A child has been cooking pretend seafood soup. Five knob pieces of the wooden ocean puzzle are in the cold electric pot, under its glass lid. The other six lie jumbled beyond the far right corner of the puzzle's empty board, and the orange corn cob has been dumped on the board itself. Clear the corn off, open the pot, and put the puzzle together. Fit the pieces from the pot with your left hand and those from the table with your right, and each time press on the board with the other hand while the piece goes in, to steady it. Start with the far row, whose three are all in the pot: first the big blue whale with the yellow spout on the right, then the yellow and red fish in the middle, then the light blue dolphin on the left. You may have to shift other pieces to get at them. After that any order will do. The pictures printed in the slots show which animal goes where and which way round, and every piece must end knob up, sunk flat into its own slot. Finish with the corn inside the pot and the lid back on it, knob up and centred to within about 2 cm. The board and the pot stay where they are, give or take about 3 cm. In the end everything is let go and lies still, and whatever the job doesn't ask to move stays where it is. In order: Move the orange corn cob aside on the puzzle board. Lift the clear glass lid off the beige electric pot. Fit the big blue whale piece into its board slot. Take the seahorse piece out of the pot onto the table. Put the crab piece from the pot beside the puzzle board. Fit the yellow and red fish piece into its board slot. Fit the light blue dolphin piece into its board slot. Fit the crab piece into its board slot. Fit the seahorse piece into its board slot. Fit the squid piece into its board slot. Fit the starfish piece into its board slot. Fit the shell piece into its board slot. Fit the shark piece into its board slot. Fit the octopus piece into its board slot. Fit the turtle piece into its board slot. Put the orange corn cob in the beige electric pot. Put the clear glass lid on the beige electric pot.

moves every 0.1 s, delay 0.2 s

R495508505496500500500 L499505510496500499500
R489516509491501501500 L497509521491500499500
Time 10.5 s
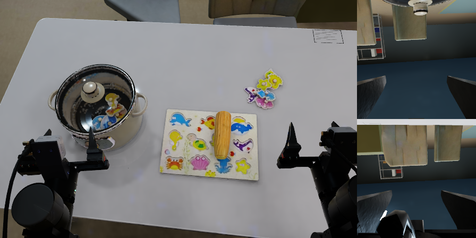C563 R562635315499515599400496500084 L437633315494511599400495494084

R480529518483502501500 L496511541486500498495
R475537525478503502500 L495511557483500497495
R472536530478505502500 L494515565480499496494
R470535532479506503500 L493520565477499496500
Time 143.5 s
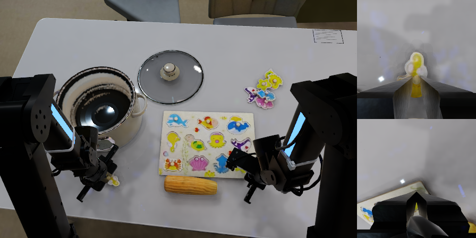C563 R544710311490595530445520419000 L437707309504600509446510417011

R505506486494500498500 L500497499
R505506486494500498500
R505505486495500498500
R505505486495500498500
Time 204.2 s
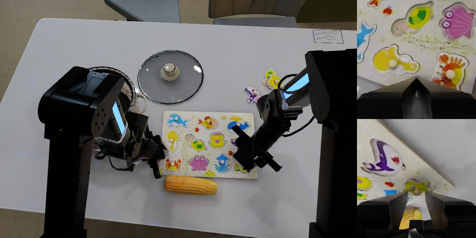C563 R535710317457585471564506424029 L481711331545586522525512404000

L489510488495498506500
L489510488495498507500
L489511488495499507500
R500500500500500500484 L488511488495498507500
R500498500500500500484 L488510488495498507500
R500499499500500500478 L488511488495498506500
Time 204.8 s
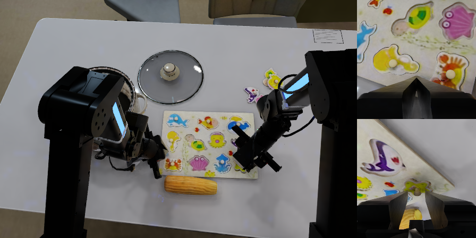C563 R535710317456585471564507423023 L481711331545586523525512404000

R500499500500500500486 L488511488495498506500
R499499502501500500490 L489510488495498506500
R499499502501500500491 L489510488495499507500
R500499502501500500491 L489511488495498507500
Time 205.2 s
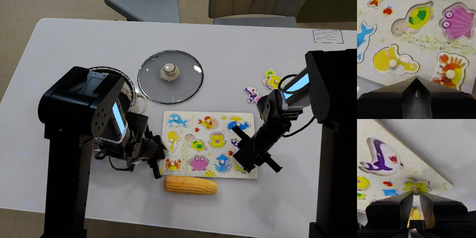C563 R535709317457585470564506424011 L481711331545586523525512404000

R500498502 L489511488495498507500
R499497502 L488511488495498507500
R499496501 L488511489495498507500
R500494500 L488510489495498507500
R500493499 L488510488495498506500
R500492499 L488511488495498506500
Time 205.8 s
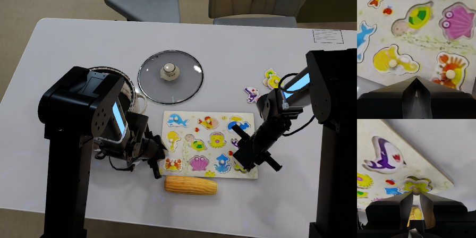C563 R535708318457586471565507424011 L481711331545586522525512404000

R500495498 L488511488495498506500
R500498498 L489510488495498507500
R500499498 L489510488495499507500
L488511488495498507500
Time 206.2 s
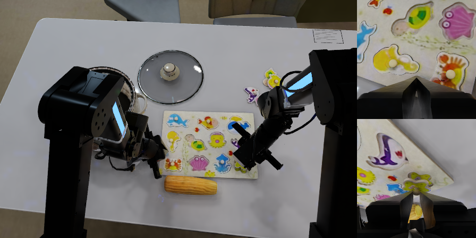C563 R535706318457586471565507424011 L481711331545586523525512404000

L488511488495498507500
L488511488495498507500
L488510488495498507500
L488511488495498507500
L488511488495498507500
R499504499497502499491 L488510489495498507500
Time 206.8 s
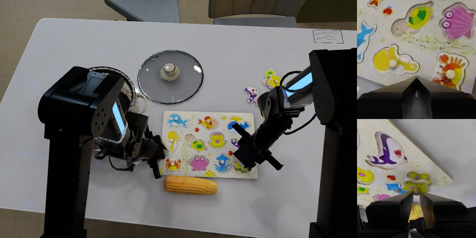C563 R535706317457585471565507424011 L481711331545586522525512404000

R499508499495503498491 L488510489495498507500
R499508499495503498491 L488511488495498507500
R501506500497502499491 L488511488495498506500
R502506501 L488510489495498507500
R502506501 L489510488495498506500
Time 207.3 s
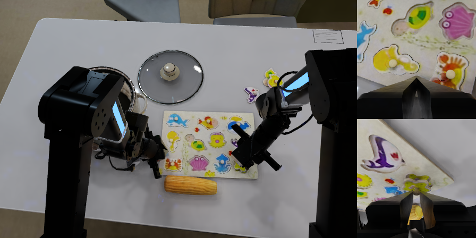C563 R535708317457585468562502422011 L481711331545586522525512404000

R502505501 L488511488495498507500
R504505504502500498491 L488511488495498507500
R505506505503500497491 L488510488495498506500
R505506505502500497491 L488511488495498507500
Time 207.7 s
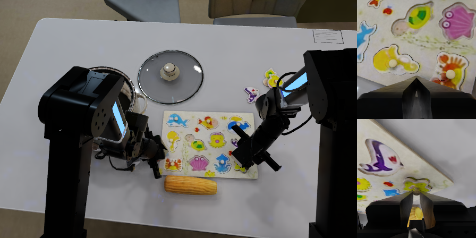C563 R535709317457584468562501422011 L481711331545586522525512404000

R505506505502499497491 L489511488495499507500
R505506505502499497491 L489510488495498506500
R505506504502500497491 L488510488495498506500
R505506504503500497491 L489511488495498507500
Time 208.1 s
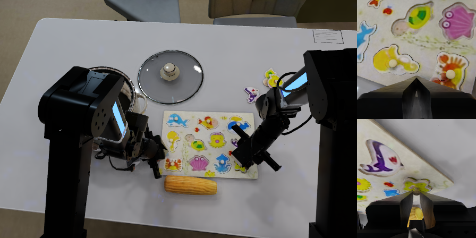C563 R535709317457584467562501422011 L481711331545586522525512404000

R505506505503499497491 L489511488495499506500
R504505503502499497491 L488511488495498506500
R504505503502499497491 L489510488495498507500
R505504501501499497491 L489510488495499507500
R505503498500499497491 L488511488495498507500
R506504497499499497491 L488511488495498507500
R507505497499499497491 L488511488496498507500
R508505497500499497491 L488510489496498507500
R509505496500499496491 L488510489495498507500
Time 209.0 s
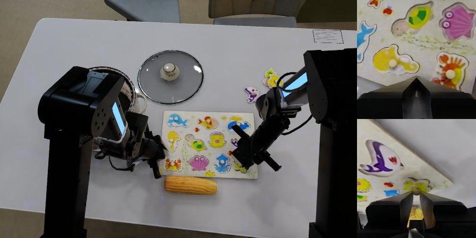C563 R535709317457584467562501421011 L481711331546586522525512404000

R509505496500499496491 L488511489495498507500
R510505495500498496491 L488511488495498507500
R511506495500498495491 L488511489495498507500
R511506494499498495491 L488510489495498507500
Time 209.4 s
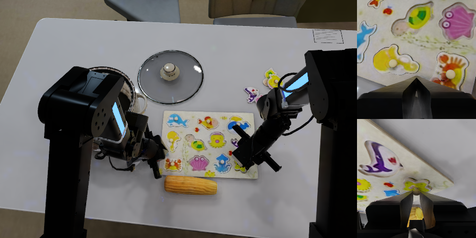C563 R535709317455584468561502421010 L481711331546586522525512404000

R511506494499498495491 L488510489495498507500
R512506494499498495491 L488511488495498507500
R507504497500499496491 L487511488495498507500
R504503499500499497491 L488511488495498507500
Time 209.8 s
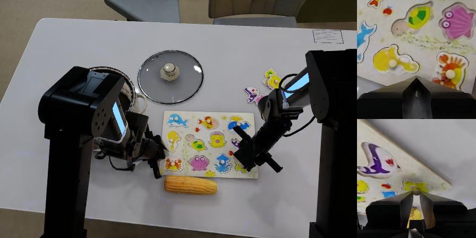C563 R536710316457584468562502422010 L481711331546586522525512404000

R503503502 L488511488495498507500
R501503504501500498491 L488511488495498507500
R499503506 L488511488495498507500
R499503506 L488511488495498507500
R499503504 L487511488495498507500
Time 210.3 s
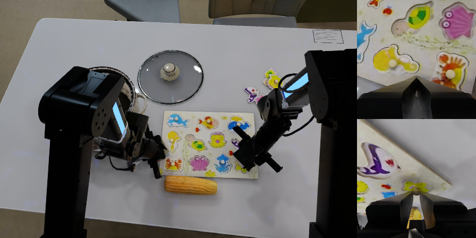C563 R536710317457584467562501422010 L481711331546586522525512404000

R500503503 L487511488495498507500
R500503503 L488511488495498507500
R500503503 L488510488495498507500
R501503503 L488510488495498507500
R500503503 L488511488495498507500
R500503503 L488511488495498507500
R501503503 L488511488495498507500
R500501502501500500514 L488511488495498507500
R500500500500501500508 L487511488495498507500
R500499499499500500510 L487510488495498507500
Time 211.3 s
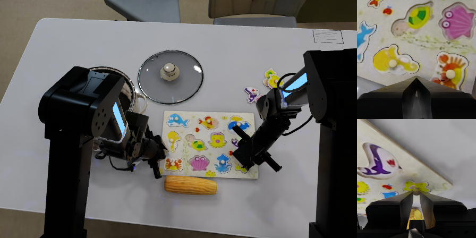C563 R536710317458585467562501422012 L481711331546586522525512404000

R501498498 L488511488495498507500
R501493498499500500507 L488511488495498507500
R501487497499500500505 L488511488495498507500
R500481496498500500505 L488511488495498507500
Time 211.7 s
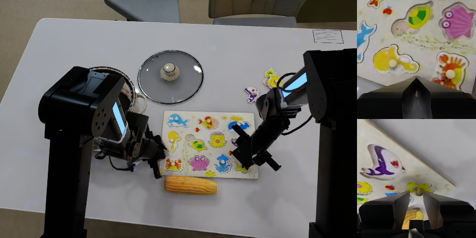C563 R535710318457585469562502421023 L481711331546586522525512404000

R499479495 L488511488495498507500
R501481498498502499500 L487510488495498507500
R504483503498503497500 L487511488495498507500
R514486524501508489500 L488511488495498507500
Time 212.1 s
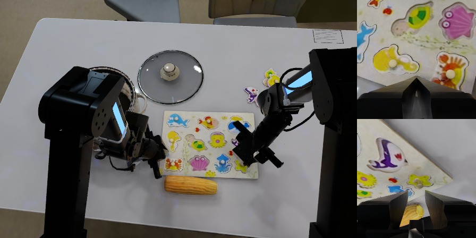C563 R536705319459586470562502421028 L481711331546586522525512404000

R522488542504513481500 L488510488495498507500
R530491557507517476500 L488510488495498507500
R533494560508520474500 L488511488495498507500
R534498561509521475500 L488511488495498507500
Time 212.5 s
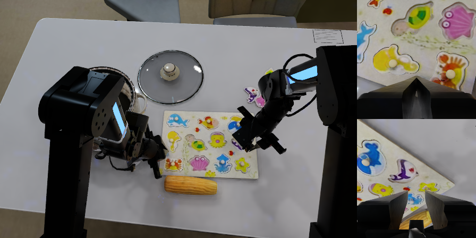C563 R542701332472594479553497415028 L481711331546586522525512404000

R534499560511522475500 L488510488495498507500
R533500558512521477500 L488511488495498507500
R531501557513520479500 L488511488495498507500
R522510539510514486500 L487511488495498507500
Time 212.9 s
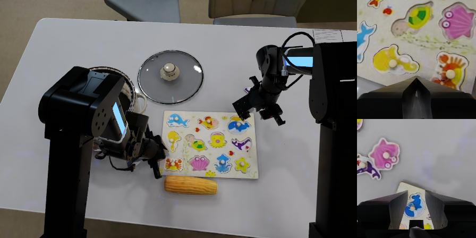C563 R557700361506600501525499403028 L481711331546586522525512404000

R514518523506509492500 L487510488495498507500
R505519509502505497500 L488511488495498507500
R502514503 L488511488495498507500
R500506502 L488511488495498507500
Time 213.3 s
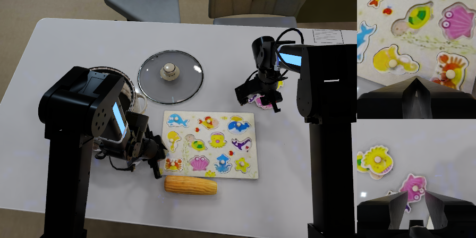C563 R563705371521597508513505401028 L481711331546586522525512404000

R499502502 L488511488495498507500
L488511488495498507500
L488511488495498507500
L487511488495498507500
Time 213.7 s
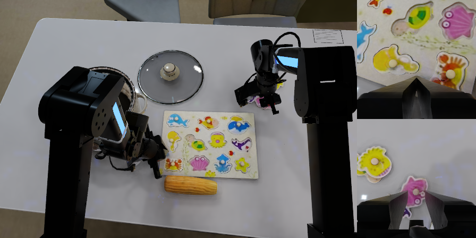C563 R564708372522597508512506401028 L481711331546586522525512404000

L488511488495498507500
L488511488495498507500
L488511488495498507500
L488511488495498507500
L487511488495498507500
L487510488495498507500
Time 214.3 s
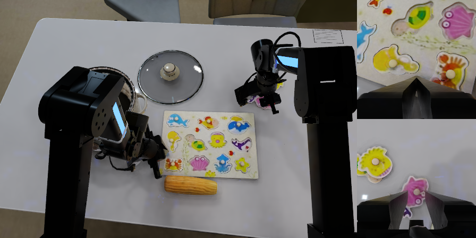C563 R564708372521597509512506401028 L481711331546586522525512404000

L488511488495498507500
R500503500 L488511488495498507500
R500506500 L488511488495498507500
R500506499 L488511488495498507500
R500506500 L488511488495498507500
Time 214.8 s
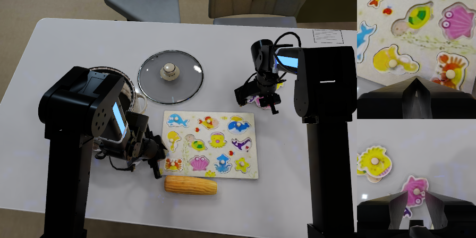C563 R563708372521597508512506401028 L481711331546586522525512404000

R500506501 L488511488495498507500
R500506500 L487510488495498507500
R500506500 L487510488495498507500
R500506501 L488511488495498507500
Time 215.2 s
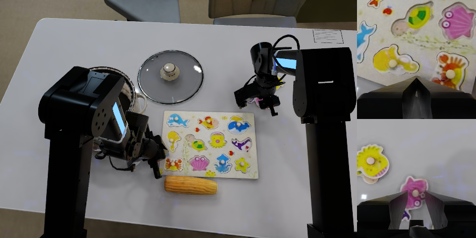C563 R563711371521597508511506401028 L481711331546586522525512404000

R500507501 L488511488495498507500
R500500500 L488511488495498507500
R500500500 L488511488495498507500
L488511488495498507500
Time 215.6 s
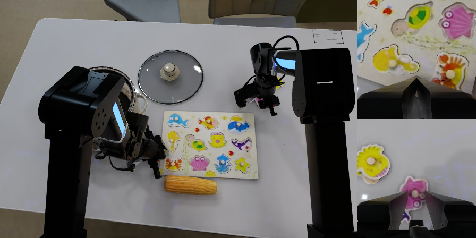C563 R563711372521597509511506401028 L481711331546586522525512404000

L488510488495498507500
R500500499500500500485 L488510488495498507500
R500498499500500500485 L487511488495498507500
R500499499500500500478 L487511488495498507500
R500499499499500500485 L488511488495498507500
